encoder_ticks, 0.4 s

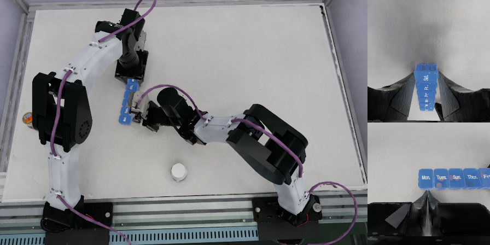R joints 50 124 62 38 -28 -12, 285 147 21, 16 92 -35, 98 -17 0, 0. L joints -20 133 110 -58 -2 -10, 426 156 15, 15 -1 -99, -17 -99 -2, 41. Camera 30 1 795, 30 -1 -95, -3 -100 0
2614,3454,2758,2477,1730,1915,0,1822,3566,3298,1391,2025,1937,41

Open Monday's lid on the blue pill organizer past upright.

2619,3460,2770,2464,1734,1917,0,1823,3569,3298,1397,2029,1937,30
